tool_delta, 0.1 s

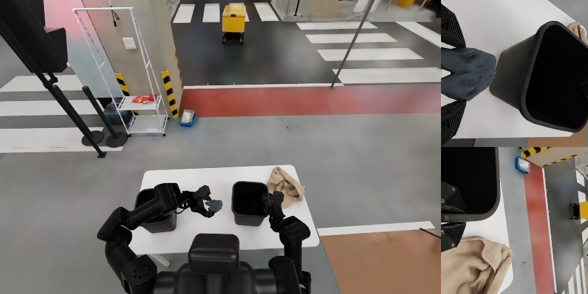R 267 1084 529, 3 54 84, 99 8 -9, 10. L -59 1072 450, 58 79 18, 28 1 -96, 71. Camera 1299, -1 77 64, 100 2 0

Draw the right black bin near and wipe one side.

R484509478499500499490 L520506515500500500460
